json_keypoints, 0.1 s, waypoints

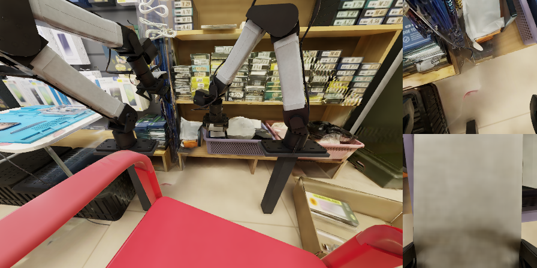R 226 -44 344, 40 -7 -91, -13 -99 2, 80. L 209 227 510, 46 -16 -87, -33 -94 0, 97. Camera -393 12 669, 87 3 -50, 3 -100 -1
{"right": {"points": [177.5, -35.7, 453.9, 232.3, 5.7, 343.5, 219.1, -93.4, 345.1]}, "left": {"points": [154.0, 246.1, 615.1, 189.7, 171.7, 510.1, 228.8, 282.5, 510.6]}}

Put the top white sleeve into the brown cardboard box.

{"right": {"points": [170.4, -71.4, 477.7, 228.0, -38.7, 366.9, 203.4, -130.5, 367.8]}, "left": {"points": [153.4, 245.5, 615.4, 189.2, 170.6, 510.5, 228.6, 282.1, 510.9]}}
